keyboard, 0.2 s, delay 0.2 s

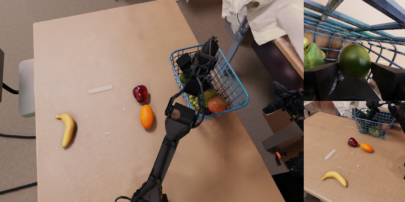R 179 767 539, -12 90 42, -58 -40 70, 58. Camera 842, 1 88 47, 100 -1 0

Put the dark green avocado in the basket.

> f9 w2 x41
